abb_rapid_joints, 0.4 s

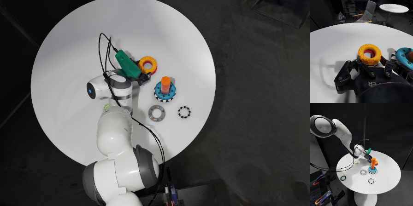R joints 6 60 -8 -79 -73 141 -56, 781 -122 38, 39 -68 -62, -87 -49 0, 77. Camera 323 -88 1294, 21 -4 -98, -20 -98 -1
MoveAbsJ [5.5,59.8,-7.9,-79.5,-72.8,140.7,-56.5], vmax, fine, tool0;
g_MoveTo 76.6;

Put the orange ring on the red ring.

MoveAbsJ [6.0,60.0,-8.5,-79.5,-73.8,141.2,-55.6], vmax, fine, tool0;
g_MoveTo 36.5;
